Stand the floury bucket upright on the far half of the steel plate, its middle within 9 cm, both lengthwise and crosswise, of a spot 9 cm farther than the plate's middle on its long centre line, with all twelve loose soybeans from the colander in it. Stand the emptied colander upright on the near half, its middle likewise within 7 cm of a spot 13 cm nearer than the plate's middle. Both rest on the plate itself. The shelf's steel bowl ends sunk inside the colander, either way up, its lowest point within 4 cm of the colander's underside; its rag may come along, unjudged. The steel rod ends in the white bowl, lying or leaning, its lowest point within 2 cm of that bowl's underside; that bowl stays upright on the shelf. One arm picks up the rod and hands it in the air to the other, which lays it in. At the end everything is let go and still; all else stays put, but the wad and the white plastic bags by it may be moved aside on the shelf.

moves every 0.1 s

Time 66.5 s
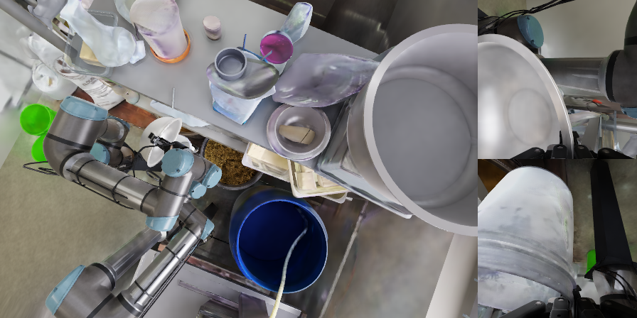C586 R409751274438563547447511416007 L416684288422536551468407518005

L505500496502501503496
L505500496502500503496
L505500497502500503496
L504500497
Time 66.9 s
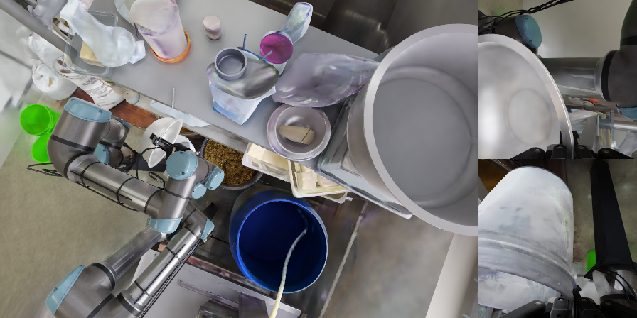C586 R409751274438563547447511416007 L417684288421534552471406517005

L504500497
L504500497501500502496
L504500497
L504500497501500502496
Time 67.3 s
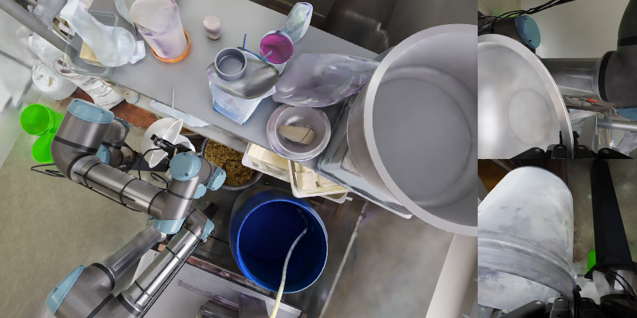C586 R409751274438563547447511416007 L418684287421533552472406516005

L504500497
L503500498501500502496
L503500498
L503500497502501502496
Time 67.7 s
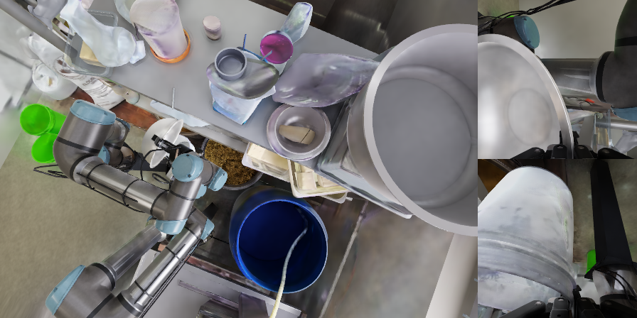C586 R409751274438563547447511416007 L419685287420531552473405516005

L503500497
L503500497502501502496
L503500498
L502500498
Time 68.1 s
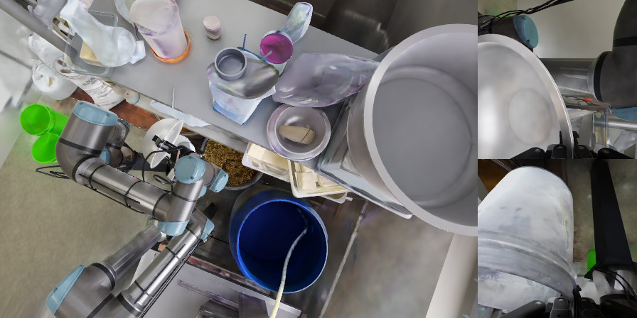C586 R409751274438563547447511416007 L419685286420530553474405515005

hold
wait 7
L498499501499500500496
L492497503497501497496
L483494506493502494496
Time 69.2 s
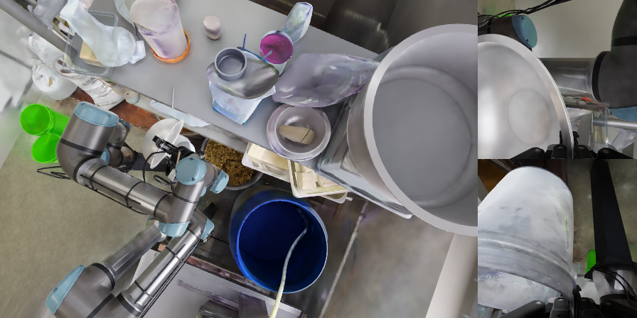C586 R409751274438563547447511416007 L419684286421530553474404515005

L472491510489504489496
L461489514485506484496
L451488518481509480496
L443490521478511476496
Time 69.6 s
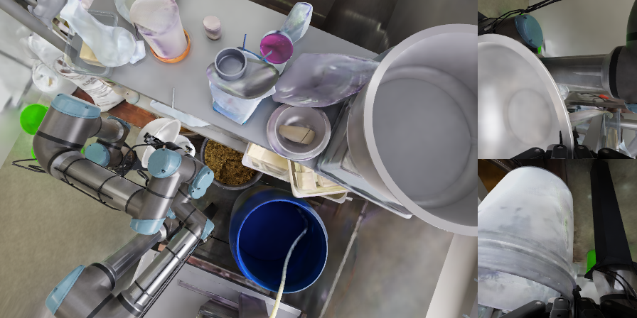C586 R409751274438563547447511416007 L411682289427544552465410527005

L437494524475513473496
L434499526474516470496
L433506528473517468496
L435512528473519467496
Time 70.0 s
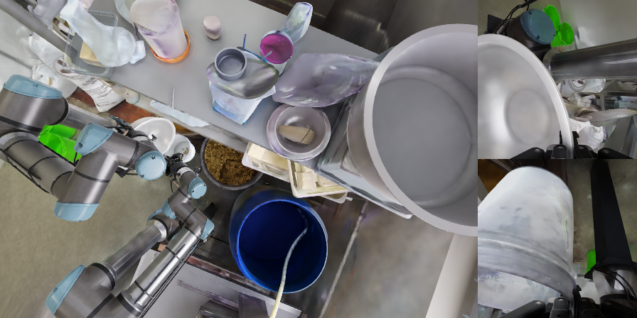C586 R409751274438563547447511416007 L396681295447570548450429549005

L439518528474520466496
L445523526476520466496
L452526524478520467496
L459528521480519469496
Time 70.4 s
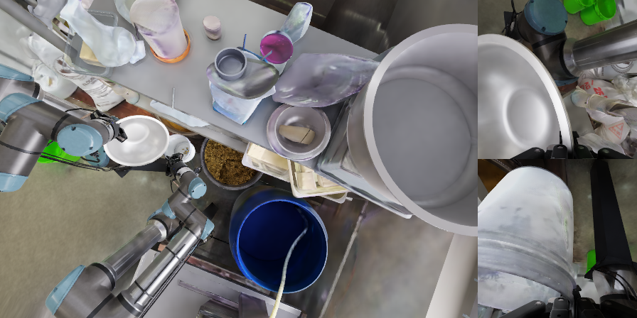C586 R409751274438563547447511416007 L382685301477590537444456570005

L467528518483518472496
L474526514485515476496
L481523511488513480496
L487517507492509485496
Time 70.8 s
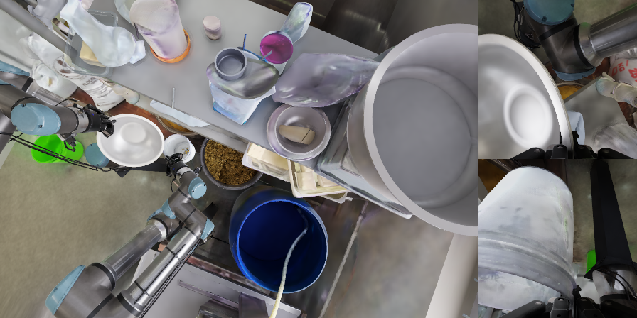C586 R409751274438563547447511416007 L375691305500596526447478582005

L492512504495506490496
L496507502497503494496
L498504501498502497496
L499502501
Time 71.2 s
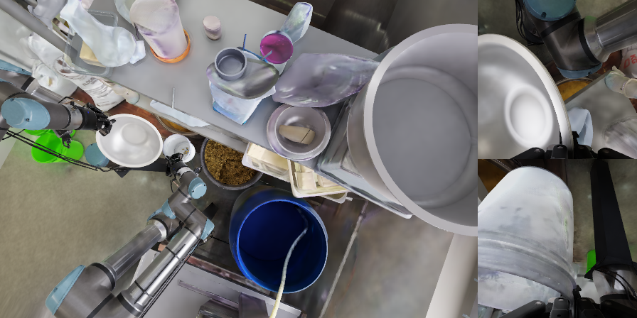C586 R409751274438563547447511416007 L373693306507597523449484585005

hold
hold
hold
hold
